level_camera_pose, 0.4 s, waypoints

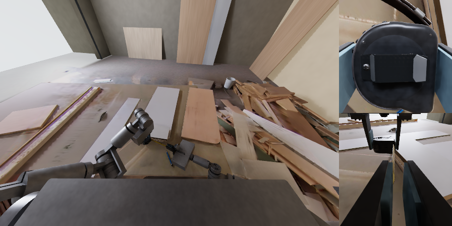R 0 591 283, -84 21 50, 51 1 86, 7. L -165 621 347, -6 100 2, 51 1 86, 54. Base. Camera 740, 1 71 71, 100 -1 0
R500648321416521550551501586007 L459655337494600502551501586054 B500500500

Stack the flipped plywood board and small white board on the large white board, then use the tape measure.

R483652330416521550551501586000 L460655337495600503551500586013
